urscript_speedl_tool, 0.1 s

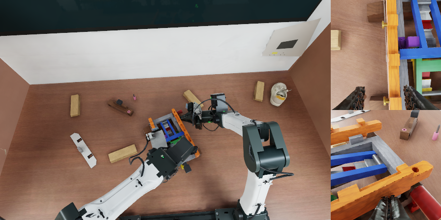R 76 761 374, -93 35 10, 11 0 99, 0. L -26 702 202, -16 84 52, 93 -5 37, 39. Camera 865, -1 88 48, 100 1 0

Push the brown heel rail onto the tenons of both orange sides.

speedl(in_tool([0.000, 0.000, 0.000, 0.00, 0.00, 0.00]), a=5) # right
rq_move(255) # right
speedl(in_tool([0.195, -0.130, 0.111, -0.26, -0.02, 0.51]), a=5) # left
rq_move(145) # left
